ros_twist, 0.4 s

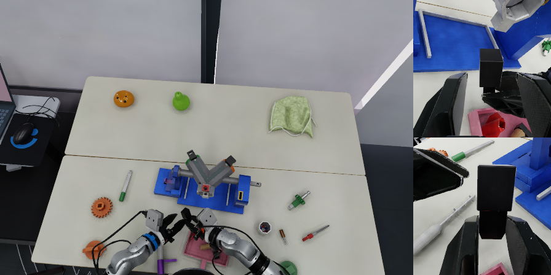R 264 52 81, 47 81 -37, 78 -57 -26, 20. L 261 82 118, 70 -61 -36, -41 -76 50, 40. Camera 39 -18 1109, 47 3 -88, 6 -100 0

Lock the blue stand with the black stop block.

right_twist: {linear: {x: 0.000, y: 0.000, z: 0.000}, angular: {x: 0.00, y: 0.00, z: 0.00}}
right_gripper: {position: 0.000}
left_twist: {linear: {x: 0.035, y: -0.032, z: -0.022}, angular: {x: 0.00, y: 0.01, z: 0.00}}
left_gripper: {position: 0.035}
